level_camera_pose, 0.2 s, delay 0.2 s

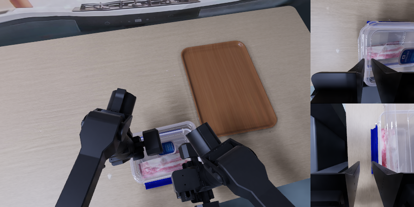R 89 669 74, -34 94 -9, -20 2 98, 23. L -62 651 149, 16 99 0, 96 -16 21, 11. Camera 779, 0 90 43, 100 -1 0
R522667268466594491480502598023 L485663287516599500596484521011

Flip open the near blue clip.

R522667268466594491480502598024 L479663289516599501596485522000
